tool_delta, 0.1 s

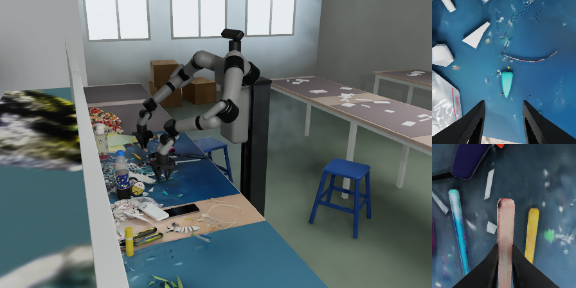R -414 781 2082, 5 100 -7, -84 0 -55, 13. L -246 772 1635, -2 100 1, 82 1 58, 37. Base. Camera 842, 0 34 94, 100 0 0

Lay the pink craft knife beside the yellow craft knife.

R500500500500500500494 L498500500500499500499 B500500500
